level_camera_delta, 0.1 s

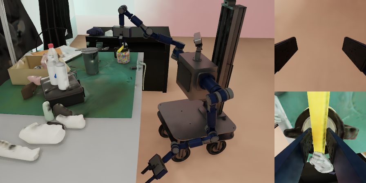R -127 768 1928, 0 100 0, -96 0 27, 24. L 57 1428 1079, -69 68 -23, -27 5 96, 86. Base. Head -26 20. Camera 911, 0 54 84, 100 0 0

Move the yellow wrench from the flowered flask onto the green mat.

R499501499500500500476 L500498500500500500500 B500500500
